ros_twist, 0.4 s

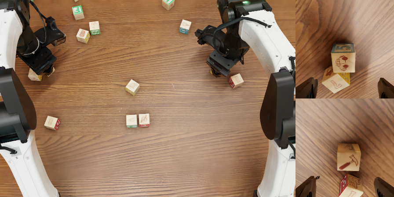R 412 -197 67, -2 0 -100, 74 -67 -1, 64. L 434 325 65, -3 0 -100, -70 -71 2, 61. Camera 28 30 890, 33 -1 -94, -3 -100 0

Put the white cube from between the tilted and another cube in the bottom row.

right_twist: {linear: {x: 0.007, y: 0.006, z: -0.050}, angular: {x: 0.00, y: 0.03, z: -0.03}}
right_gripper: {position: 0.064}
left_twist: {linear: {x: 0.017, y: -0.002, z: -0.049}, angular: {x: 0.01, y: -0.02, z: 0.10}}
left_gripper: {position: 0.062}
